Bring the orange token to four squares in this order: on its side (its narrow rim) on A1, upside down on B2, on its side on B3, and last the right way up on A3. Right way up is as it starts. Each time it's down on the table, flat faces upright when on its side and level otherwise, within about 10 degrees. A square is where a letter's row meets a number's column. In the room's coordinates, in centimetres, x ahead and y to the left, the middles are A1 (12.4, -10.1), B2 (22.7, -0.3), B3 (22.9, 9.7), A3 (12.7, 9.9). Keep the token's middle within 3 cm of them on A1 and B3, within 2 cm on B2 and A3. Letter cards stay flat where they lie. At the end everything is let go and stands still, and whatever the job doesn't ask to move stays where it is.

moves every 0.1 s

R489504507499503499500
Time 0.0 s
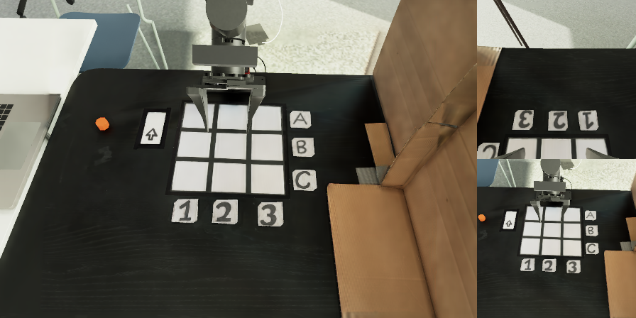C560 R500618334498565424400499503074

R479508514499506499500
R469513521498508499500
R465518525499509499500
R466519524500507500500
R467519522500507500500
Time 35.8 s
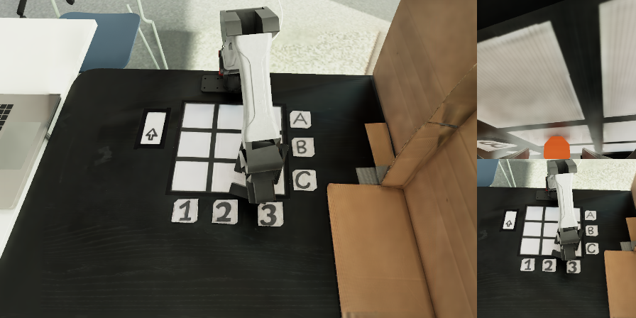C560 R526672364516586549405499532064

R500504499
R500503499
R500503499
R500503500500500500460
R500502500500500500460
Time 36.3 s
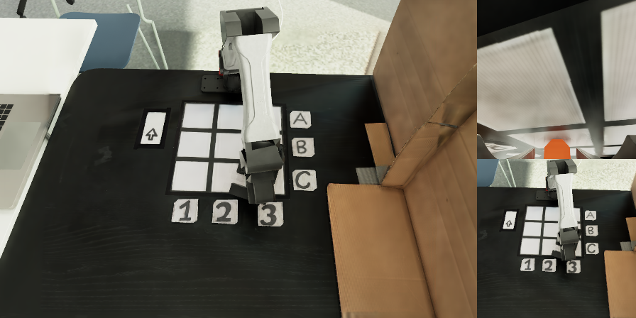C560 R526673363516586549405500532039

R500501500500500500460
R500500500500500500472
R499500500500500500475
R499500500500500500475
R499500500500500500475
R499494500497500501490
R499488500494499502490
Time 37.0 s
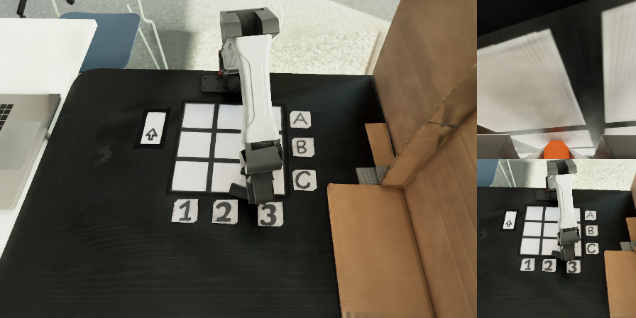C560 R526673364516586549405500532026

R499482501488498504490
R499476499481496506490
R500477500476496508490
R501483501474495509490
R502491504473495509490
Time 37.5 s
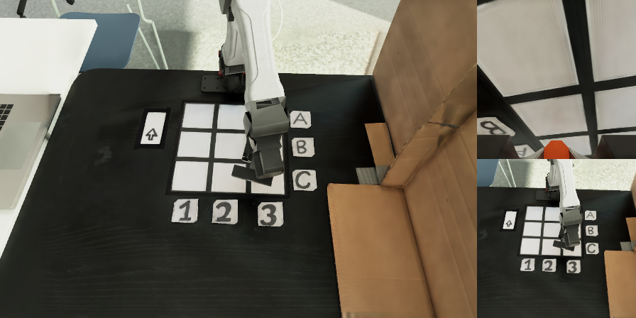C560 R526666367510595530404502527026

R501496504473496509490
R500498503472497509490
R501497502471497508490
R501497502470498508490
R502497503470498507490
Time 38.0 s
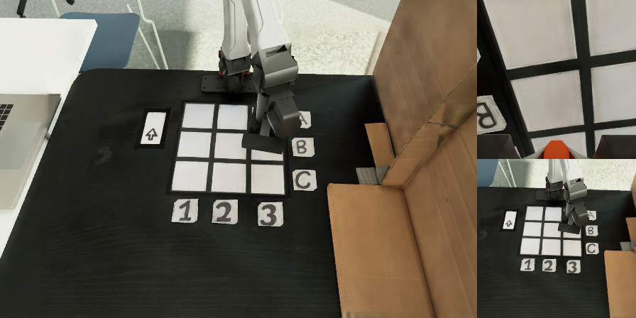C560 R526666374501600504402501520026

R502496503470498506490
R502495503470499506490
R501495504470499505490
R501494505470500505490
R500494505470501504490
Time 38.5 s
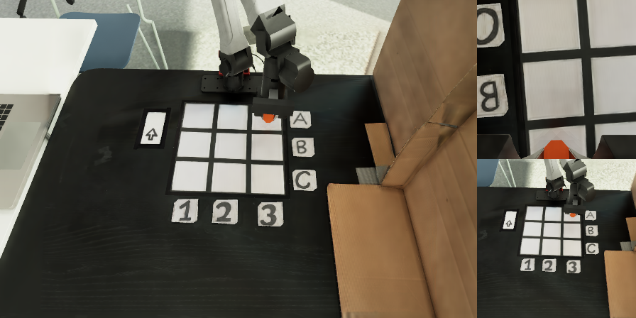C560 R527667381497594466400500509026

R500493504471501504490
R499493503471502503490
R498493502470503502490
R497493501470503501490
R495492499469504500490
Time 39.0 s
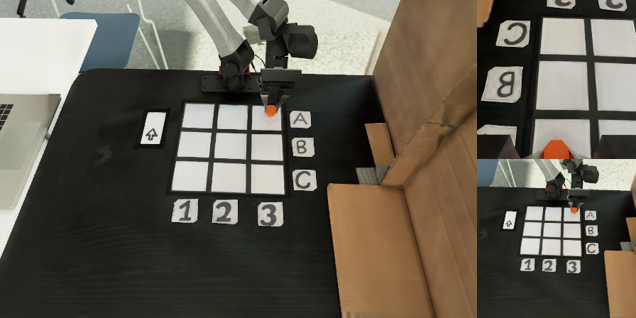C560 R529667386499578437400498499026

R493492497470505500490
R492492495471505499490
R491495493475506499490
R492497491480506498490
R493499491485505497490
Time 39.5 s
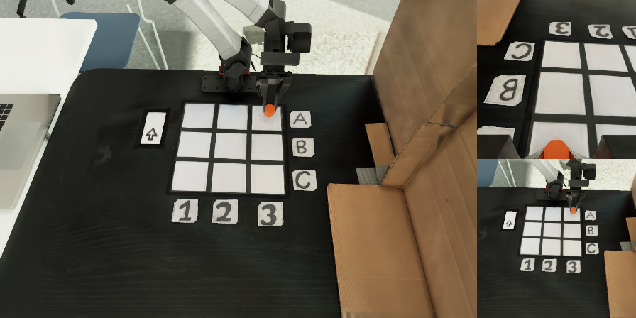C560 R527668387498558419400495499026

R496498492488503496490
R500498494491502495490
R502500495494501496490
R504501496495501496490
R504500497496501496490
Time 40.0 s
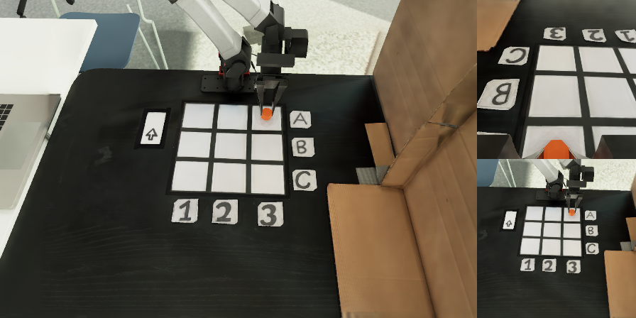C560 R526670386496554416400496502026

R504498497496500496490
R504496498497500496490
R504495498497500496490
R504494498497500497490
R504494498497500497490
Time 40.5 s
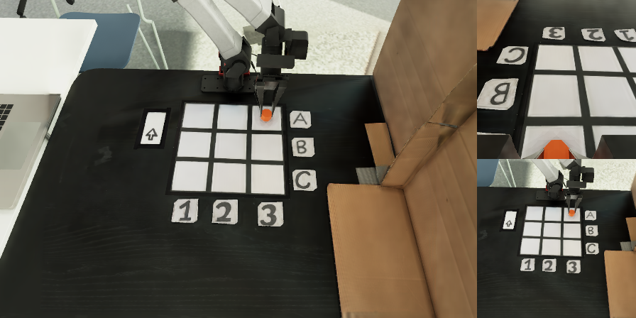C560 R526671386496553415400497502026

R504495498497500497490
R503496498498500498490
R502497499
R501498499
hold
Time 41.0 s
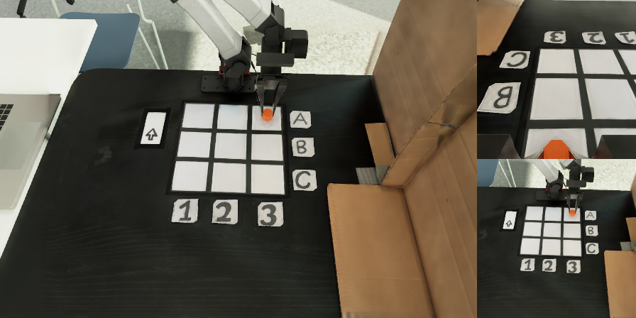C560 R527670385497551414400499502026

hold
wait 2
R501502500
R501505500
R501508500
R500510500
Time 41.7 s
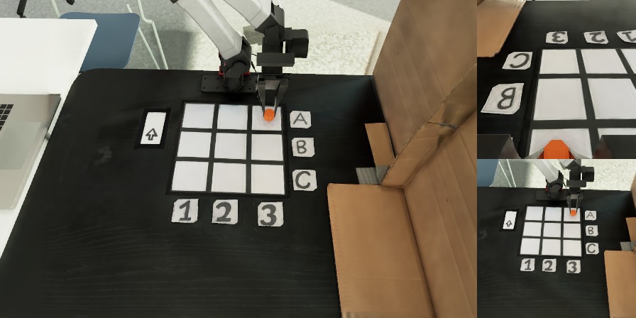C560 R528670385498551414400501502026

R498511500
R496511501
R496508501500499502522
R496506500500499501522
R495505500500500501522
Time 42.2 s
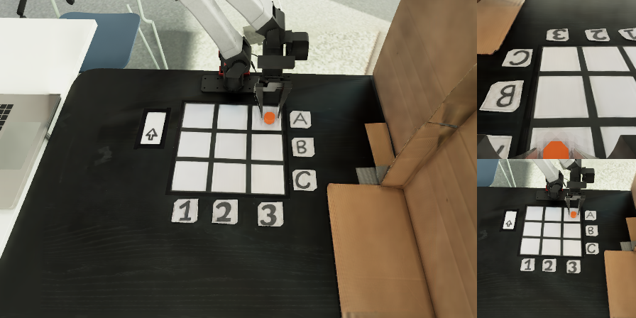C560 R528672385499551414400501502047

R495505500
R495505501
R495504500
R497503500
R499494500500500501515
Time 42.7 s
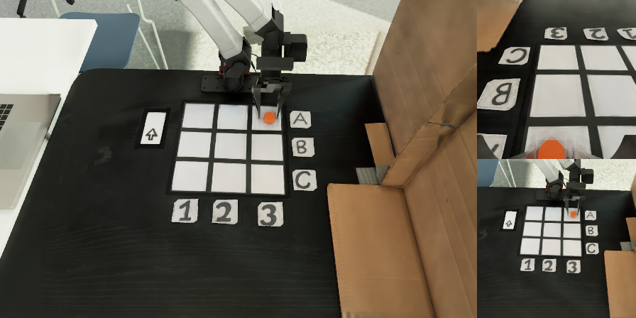C560 R527673385498551414400499502051

R500485500500500500515
R502473498500500500509
R504463496
R505460493
R502462491501500504500
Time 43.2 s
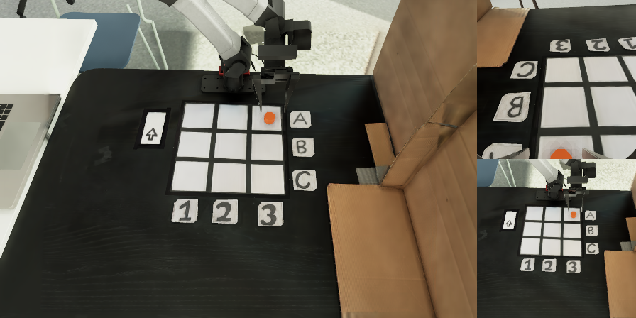C560 R530662384500550414400504502064

R498476493501499506500
R497488498502498505500
R496497501502498505500
R498498502502499503500
R498498501502500502500
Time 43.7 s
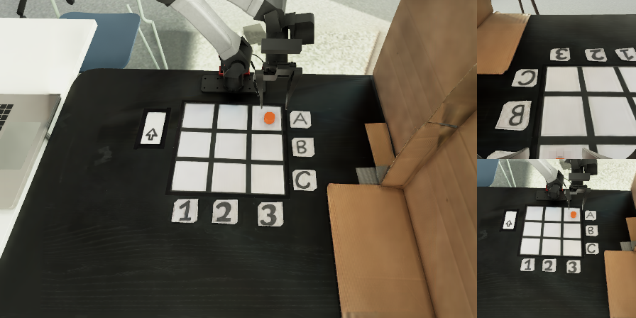C560 R530658382499550413400501502064

R499498501
R500498501
R501499501
R501500502
hold
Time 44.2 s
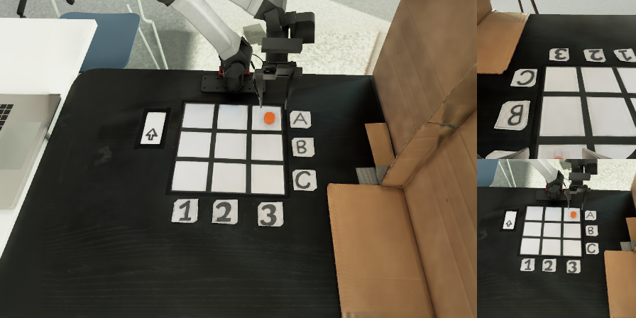C560 R529657382498551414400499502064

hold
hold
hold
hold
hold
hold
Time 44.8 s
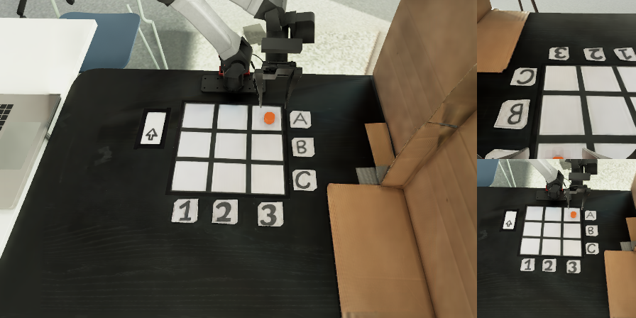C560 R529658383498551414400499502064

hold
hold
hold
hold
hold
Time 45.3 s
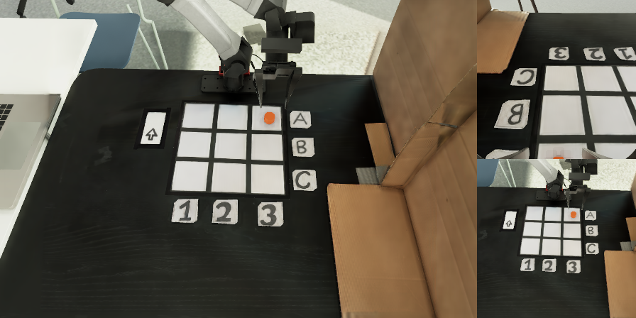C560 R529658383498551414400500502064

hold
hold
hold
hold
hold
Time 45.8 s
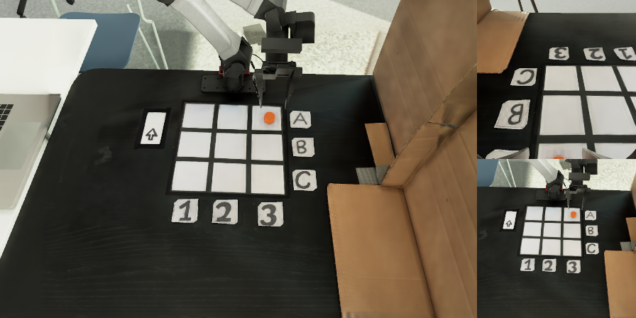C560 R529658383498551414400500502064

done
